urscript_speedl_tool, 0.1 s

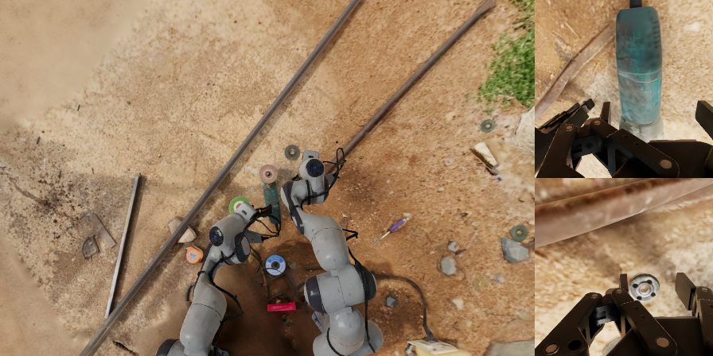R 162 1534 97, -1 100 0, -81 -1 -59, 53. L -30 1448 -55, 47 84 28, -87 50 -3, 88. Camera 1548, 0 100 5, 100 0 0

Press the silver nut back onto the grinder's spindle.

speedl(in_tool([-0.007, 0.004, -0.001, -0.05, 0.06, -0.02]), a=5) # right
rq_move(216) # right
speedl(in_tool([0.001, -0.007, 0.107, 0.00, 0.00, 0.00]), a=5) # left
rq_move(0) # left
